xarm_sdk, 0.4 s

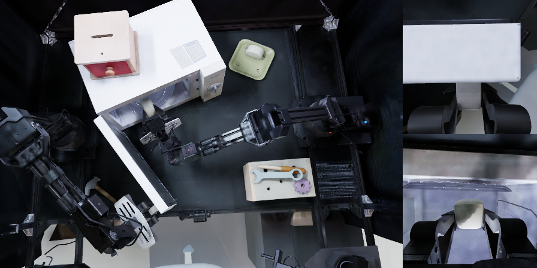R 60 160 100, 88 41 -23, -43 90 -3, 30. L -285 138 167, 20 -29 -94, -83 -56 -1, 17. Camera -239 -10 1010, 21 -1 -98, -6 -100 0
right.set_servo_cartesian([60.1, 160.1, 100.0, -172.0, 76.6, -146.6])
right.set_gripper_position(405)
left.set_servo_cartesian([-285.1, 138.1, 167.1, -179.5, -20.6, -56.0])
left.set_gripper_position(233)

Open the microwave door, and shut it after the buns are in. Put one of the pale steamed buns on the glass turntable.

right.set_servo_cartesian([103.8, 189.1, 97.5, -177.8, 77.3, -154.2])
right.set_gripper_position(250)
left.set_servo_cartesian([-288.3, 140.8, 165.3, -179.3, -20.4, -56.4])
left.set_gripper_position(0)
